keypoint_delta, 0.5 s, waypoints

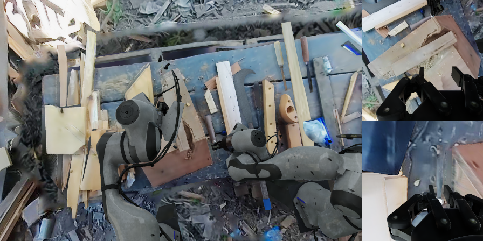R 168 1405 -40, -37 92 -10, -89 -38 -25, 28. L -66 1079 52, 23 97 -4, -23 2 -97, 60. Camera 1424, 0 100 6, 100 0 0

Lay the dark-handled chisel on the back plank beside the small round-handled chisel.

R500498499505503501497499499 L501500500497500496500500504
